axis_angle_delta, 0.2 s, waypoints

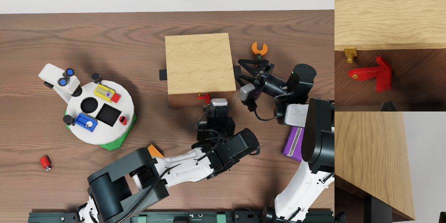R 447 -184 127, 60 79 -14, 28 -4 96, 59. L 316 -90 117, 91 4 -41, 4 -100 -1, 0. Camera 19 23 914, 35 2 -94, 0 -100 -2

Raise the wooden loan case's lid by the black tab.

right position: 0.6 -0.1 0.8; rotation: 0.97 0.20 -0.16 1.9; gripper: 5.8
left position: 0.0 0.0 0.0; rotation: -0.74 -0.27 0.62 0.1
